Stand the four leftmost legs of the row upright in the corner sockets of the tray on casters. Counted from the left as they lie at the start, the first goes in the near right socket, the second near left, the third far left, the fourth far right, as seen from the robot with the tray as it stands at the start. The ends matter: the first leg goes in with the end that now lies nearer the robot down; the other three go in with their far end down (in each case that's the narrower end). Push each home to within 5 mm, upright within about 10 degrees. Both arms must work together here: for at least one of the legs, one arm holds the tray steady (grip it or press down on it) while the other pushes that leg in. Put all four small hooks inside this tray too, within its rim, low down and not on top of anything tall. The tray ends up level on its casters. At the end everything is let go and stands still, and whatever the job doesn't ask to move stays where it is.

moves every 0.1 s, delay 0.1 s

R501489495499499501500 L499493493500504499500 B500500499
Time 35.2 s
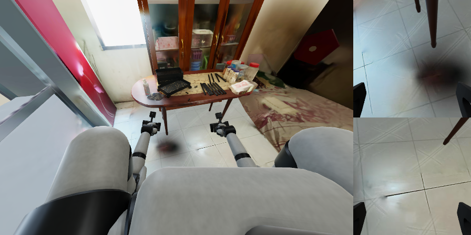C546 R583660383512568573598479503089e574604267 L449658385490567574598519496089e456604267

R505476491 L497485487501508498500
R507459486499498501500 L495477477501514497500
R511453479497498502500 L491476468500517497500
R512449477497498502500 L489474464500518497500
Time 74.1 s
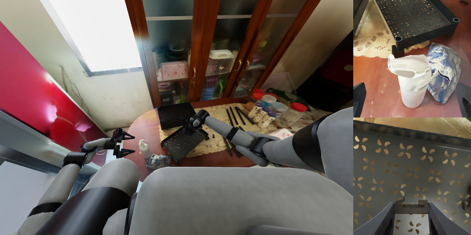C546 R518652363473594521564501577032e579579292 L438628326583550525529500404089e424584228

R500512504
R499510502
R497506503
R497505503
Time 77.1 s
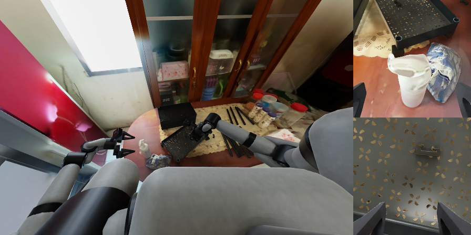C546 R527646349472594519558501581050e594577283 L438628326583550525529500404089e424584228

R517500471500496500500
R523501465500495499500
R518505475499497498500
R516504474499497499500
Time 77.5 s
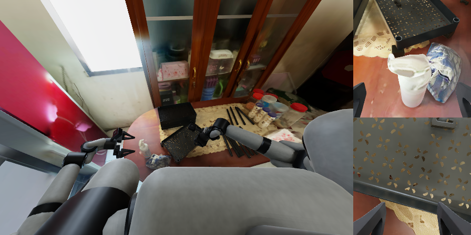C546 R534646339471594519554500584050e602573277 L438628326583550525529500404089e424584228

R517501471500496500500
R523503463499495499500
R518505474498497498500
R516506476499498499500
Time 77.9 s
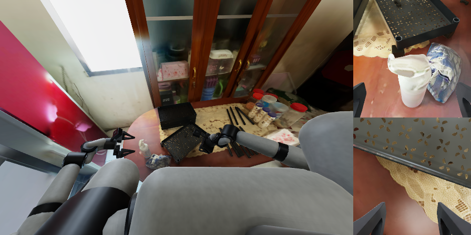C546 R540646329470594517549501587050e609566270 L438628326583550525529500404089e424584228

R516507472500497500500
R523511462499497499500e516473484
R517509475e510479492
R515509480
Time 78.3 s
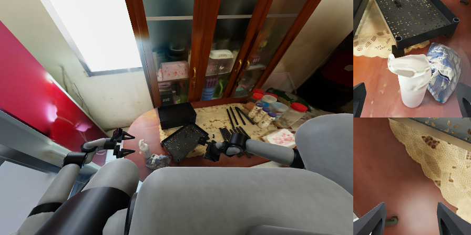C546 R545650318468594514546502589050e614560265 L438628326583550525529500404089e424584228

R515510484
R521516474
R515516474
R512512482
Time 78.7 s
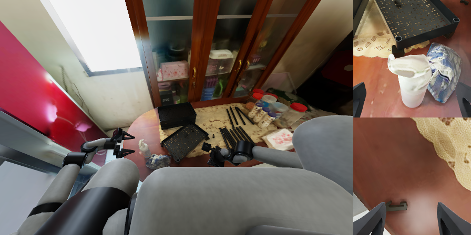C546 R550654312468593515545501589050e617556262 L438628326583550525529500404089e424584228

R511510485
R510509485
R509508487e501493500
R508507490e500493502
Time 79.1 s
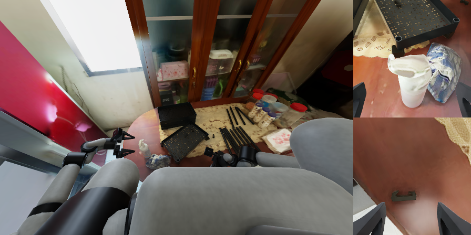C546 R553657307468593515545501589050e618555260 L438628326583550525529500404089e424584228

R508504494
R506501499
R506503494
R507505492
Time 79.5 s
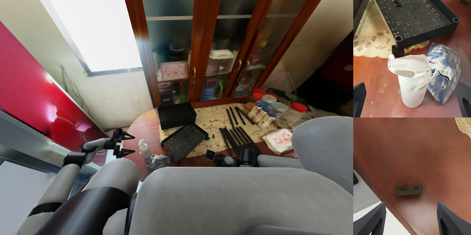C546 R554659305468593515545501589050e618553260 L438628326583550525529500404089e424584228

R506504493
R504503494
R503501496
R503501496
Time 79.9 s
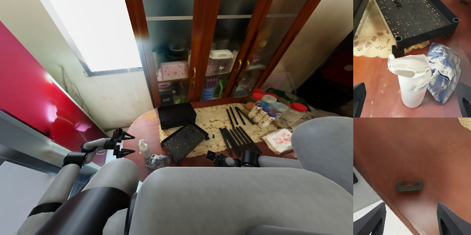C546 R555659304468594515546501589050e618553260 L438628326583550525529500404089e424584228

R503501496
R502501496
R502501497
R501500498
hold
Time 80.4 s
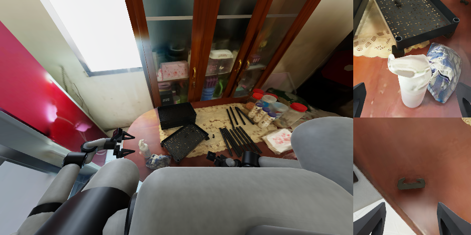C546 R556660303469594515546501589050e618553260 L438628326583550525529500404089e424584228

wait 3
R496506502500498500500
R492511503
R489512503499498501500
R488509503
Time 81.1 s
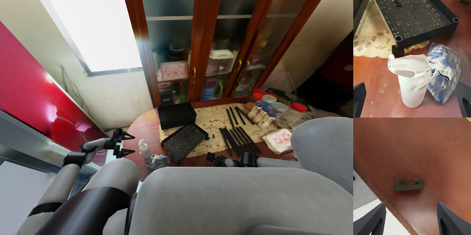C546 R555663303469594515544500590050e617555260 L438628326583550525529500404089e424584228

R494505504
R496504502
R497505502
R497507502
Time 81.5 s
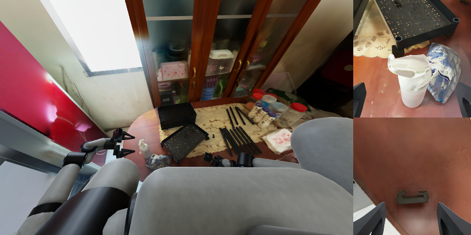C546 R553665304469594515544500590050e616559260 L438628326583550525529500404089e424584228

R496507502
R496504502
R497503502500499500488
R498502502500499500488
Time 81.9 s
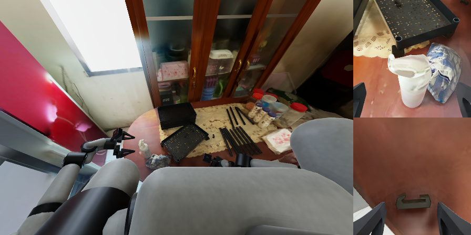C546 R553668304469594515544500590047e615561261 L438628326583550525529500404089e424584228

R497501502499499501487
R498501501499500501494
R499500502
R499499502
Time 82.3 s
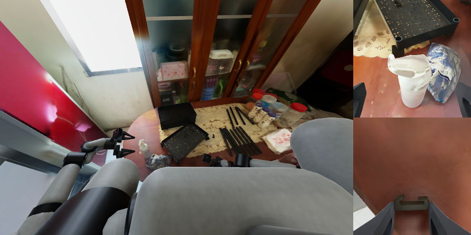C546 R552668304469594514543500590033e615562261 L438628326583550525529500404089e424584228

hold
hold
R499499502500500500487
R499500500500500500487
R499499500500500500488
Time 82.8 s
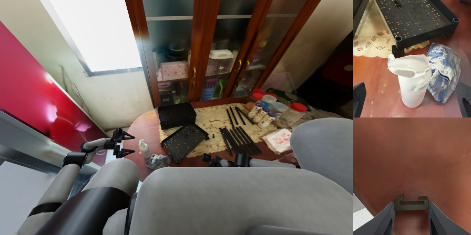C546 R552668305469594515543500590033e615562261 L438628326583550525529500404089e424584228

hold
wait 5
R499490503
R498482505
R491469515
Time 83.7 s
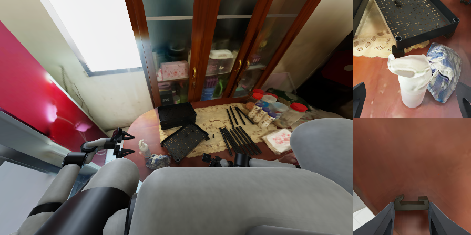C546 R551667305469594514543501590033e615561261 L438628326583550525529500404089e424584228

R489463523
R483460532
R481462537500501501490
R477471538501504501490
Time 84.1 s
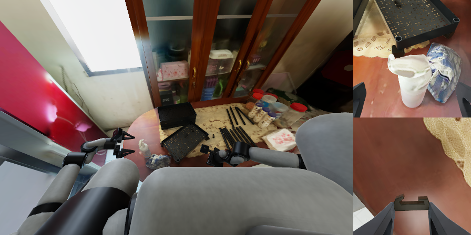C546 R548654313470595513544501590033e615558265 L438628326583550525529500404089e424584228

R476481534501506502490
R479488529501506502490
R484494530501509500490
R483496534501511500490
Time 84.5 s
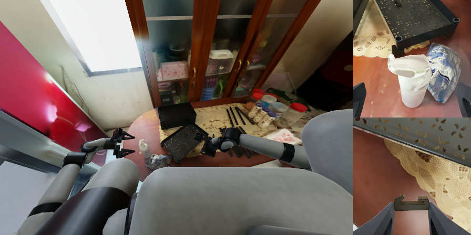C546 R540647326470594516551502586033e610564271 L438628326583550525529500404089e424584228

R480497533501511501490
R479499530500511501490
R479501530500512501490
R479501530500511501490
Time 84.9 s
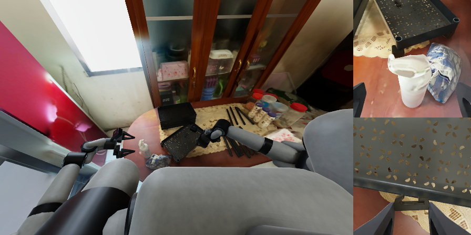C546 R534646340474594522564500577033e601574277 L438628326583550525529500404089e424584228

R480508527500510501490
R483513524500509501490
R486515519500508500490e470521504
R491509514500506500490e477516501
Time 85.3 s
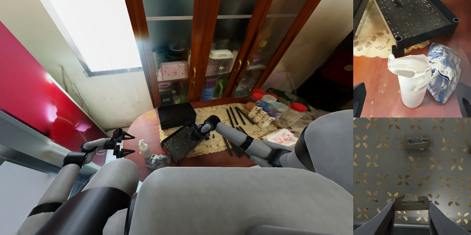C546 R528650351476594525574501567033e590582282 L438628326583550525529500404089e424584228

R492511505
R496514500
R500515500
R498512499
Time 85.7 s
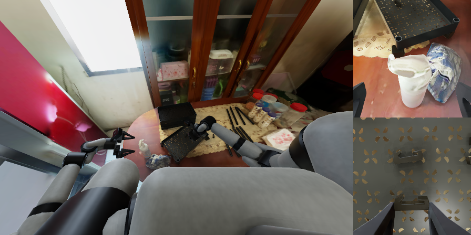C546 R526654354478594526577500564033e584586282 L438628326583550525529500404089e424584228

R497509500e494507496
R497508500e494507495
R497507499
R498507499
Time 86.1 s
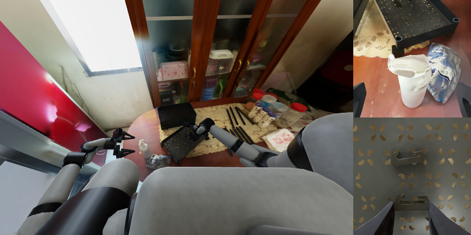C546 R526658354478594526576501564033e582587282 L438628326583550525529500404089e424584228

R500508499
R499505499500500500514
R498502499500500500514
R498501499500500500511
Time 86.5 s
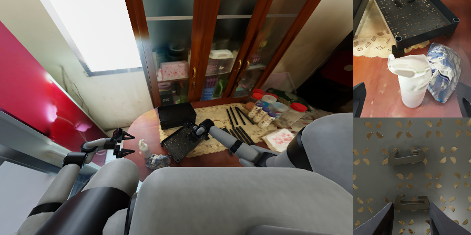C546 R526660354478594526577501564039e582588282 L438628326583550525529500404089e424584228

R499501499
hold
hold
hold
hold
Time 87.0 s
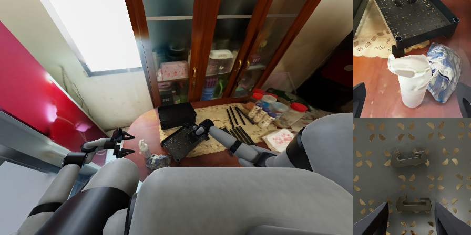C546 R526660354478594525577501564045e581588282 L438628326583550525529500404089e424584228

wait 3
R501487500
R502474500
R514462504503506502490
R533462509505512502490
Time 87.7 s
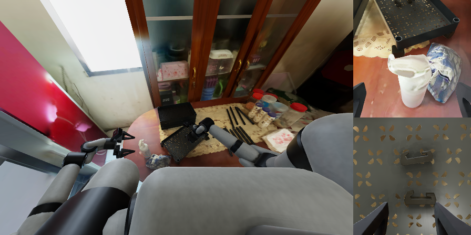C546 R525654354477594526577501563043e582588280 L438628326583550525529500404089e424584228

R542480506504514501494
R539497500503513501500e504515473
R534502500502512501500e499516474
R532501501503512502500
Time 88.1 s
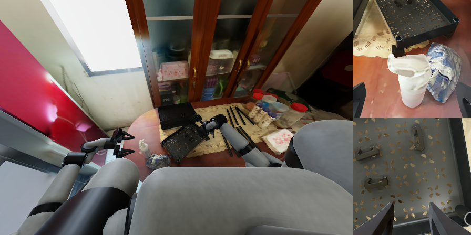C546 R541646358482591536588498547034e586592272 L438628326583550525529500404089e424584228

R532499503504513503500
R531498504504512503500
R532499504504512502500
R534498506504513502500e490511484
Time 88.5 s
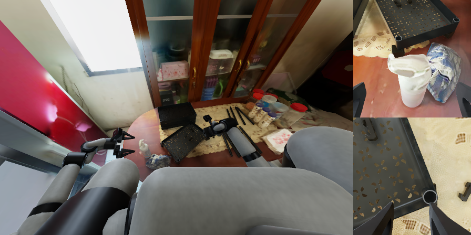C546 R555647359487589543595499531034e585597265 L438628326583550525529500404089e424584228

R533497506504513502500e487511486
R527503504504511503500
R525509504504510503500
R526511504503510502500
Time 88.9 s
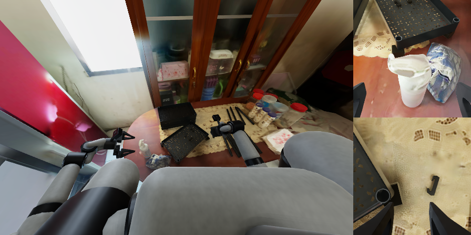C546 R568648361494586550599499514034e581600260 L438628326583550525529500404089e424584228

R517508502502507502500e488506495
R507509502501503501500e488505496
R500512502
R500513501
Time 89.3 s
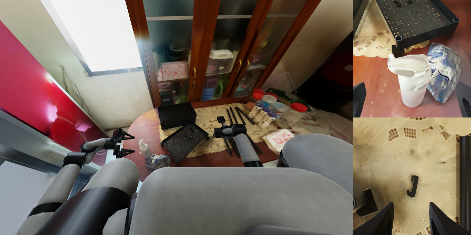C546 R575652362498585552600499505034e578602258 L438628326583550525529500404089e424584228

R500511500501500501500
R500508501
R500507500
R499506500e493502500
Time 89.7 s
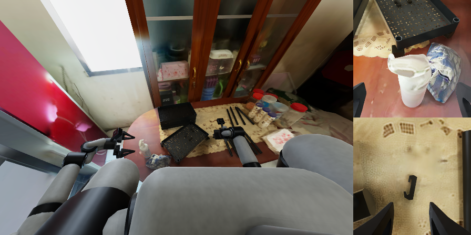C546 R575657362498585553600499505034e578603258 L438628326583550525529500404089e424584228

R498506501e492502500
R497507501
R500504501
hold
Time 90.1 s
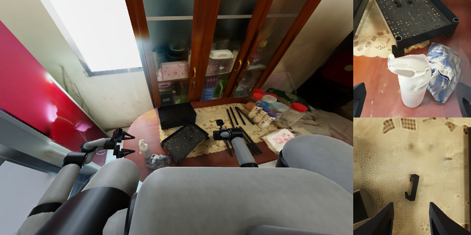C546 R575660362498585553600500505034e576603257 L438628326583550525529500404089e424584228

R500498501
R500498501
R500498501
R500498501
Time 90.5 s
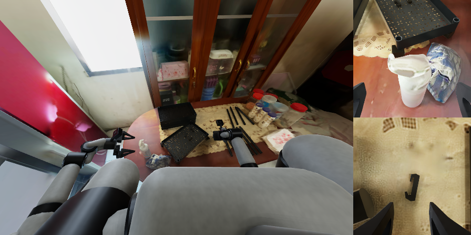C546 R575660362497585553600500505034e576603257 L438628326583550525529500404089e424584228

hold
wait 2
R500505505500502501500
R500510510
R499513510499502500500
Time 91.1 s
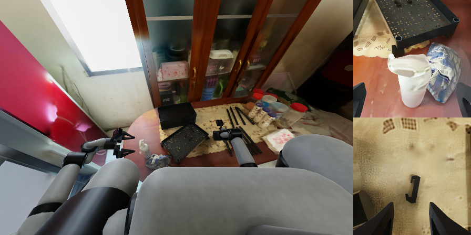C546 R575662363497585553600501504034e575603258 L438628326583550525529500404089e424584228

R499506512500502499500
R497502508
R498502505
R500504504
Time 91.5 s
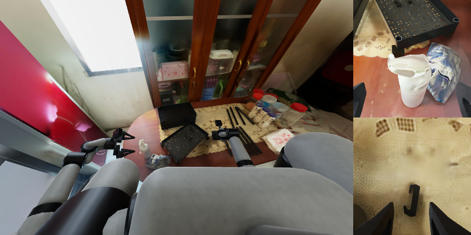C546 R575665366498585552600502502034e573603262 L438628326583550525529500404089e424584228

R499506504
R498505505
R498503504
R498502503501500500483
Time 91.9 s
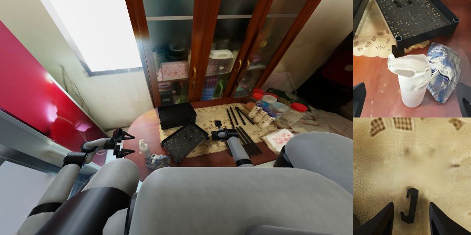C546 R575668367498585552600501501034e573603263 L438628326583550525529500404089e424584228

R498502502501500500483
R499502501500500500484
R499501500499500500494
hold
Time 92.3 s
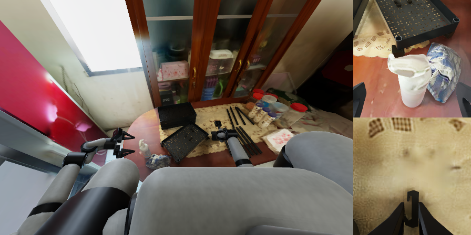C546 R575669367499585553600501501013e573603263 L438628326583550525529500404089e424584228

R498499501
R498499501
R498499501
R498499501500499500489
R499499500500499500489
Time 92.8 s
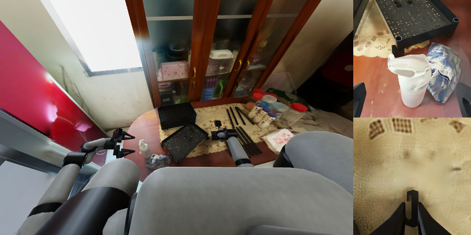C546 R575669367498585553600501501012e572603263 L438628326583550525529500404089e424584228

R500499500500500500489
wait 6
R500492495
R500484491
R501469488
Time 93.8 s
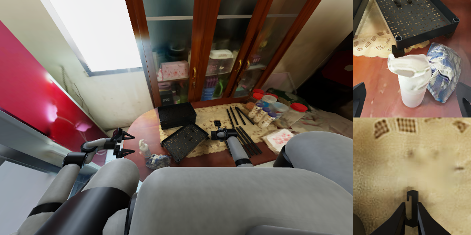C546 R574666367497585553600502502011e573603263 L438628326583550525529500404089e424584228

R504463484
R493458490500497499490
R482458496500494499490
R471473501501492499490
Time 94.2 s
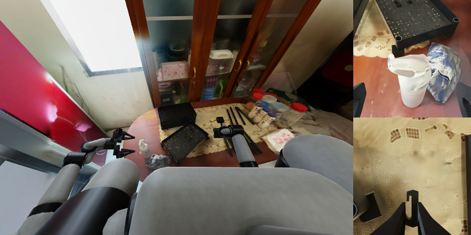C546 R572652362496585552600502504011e574604259 L438628326583550525529500404089e424584228

R465487504501491500490
R465496503500490500490
R467497503500490499490
R467498504501490499490
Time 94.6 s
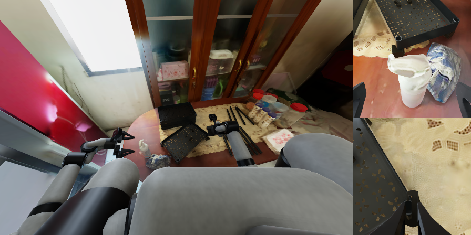C546 R557646363488585552598502518011e574603260 L438628326583550525529500404089e424584228

R467500503501491499490e495498508
R469507503500491499490e495498508
R469512504500492500490
R472512504500493501490
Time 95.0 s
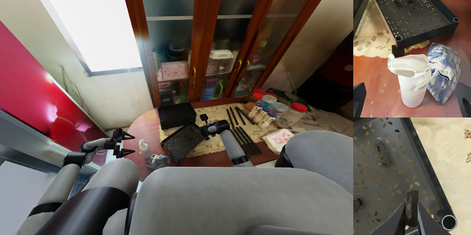C546 R544649364484585550595501531011e573602264 L438628326583550525529500404089e424584228

R482507503500495500490
R491509503
R496511503
R497514500
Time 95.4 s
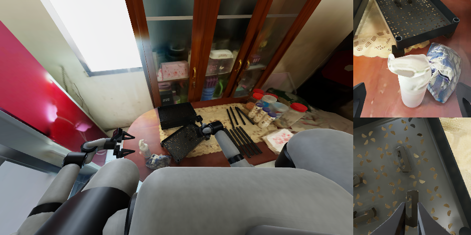C546 R539653365481585549593500536011e572601266 L438628326583550525529500404089e424584228

R496511500
R495508500500499501490
R496507500
R497507500
